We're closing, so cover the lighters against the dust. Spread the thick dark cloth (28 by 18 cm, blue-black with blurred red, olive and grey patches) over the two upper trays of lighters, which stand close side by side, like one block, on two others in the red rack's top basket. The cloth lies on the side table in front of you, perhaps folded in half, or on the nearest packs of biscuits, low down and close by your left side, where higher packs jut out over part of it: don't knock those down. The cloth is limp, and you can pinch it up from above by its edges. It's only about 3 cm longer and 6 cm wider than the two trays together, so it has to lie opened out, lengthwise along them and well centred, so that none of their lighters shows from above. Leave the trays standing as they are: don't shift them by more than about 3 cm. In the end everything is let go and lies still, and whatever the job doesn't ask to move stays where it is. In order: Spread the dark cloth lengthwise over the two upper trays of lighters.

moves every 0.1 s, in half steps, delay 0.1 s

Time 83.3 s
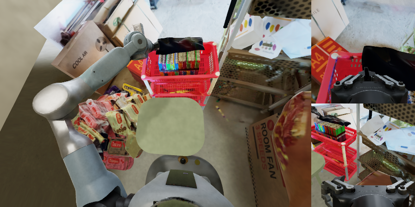C565 R644614276468559574591497542104e618605153 L475647406517575564598483494009e404579289

hold
hold
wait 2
L499500490
L498500482
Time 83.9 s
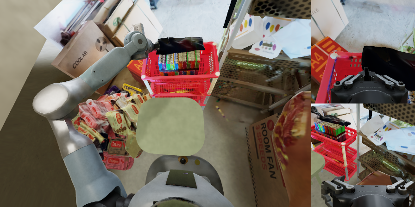C565 R644614276468559574591497542104e618605153 L475647405517575563598483494009e403579289

L494500473
L494502471
L492502473
L492502473
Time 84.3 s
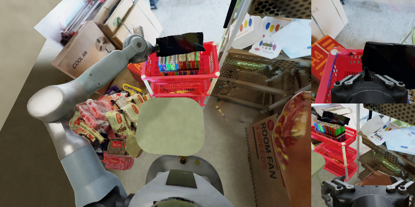C565 R644614276468559574591497542104e618605153 L475647401518575563598482493010e400578287

L490502471
L489502475
L489502477
L487502478
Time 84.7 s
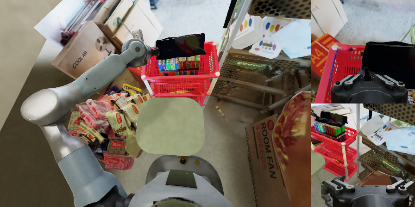C565 R644614276468559574591497542104e618605153 L475647395518575563598482493010e397578285

L487502478
L488502486
L488502487
L488502487
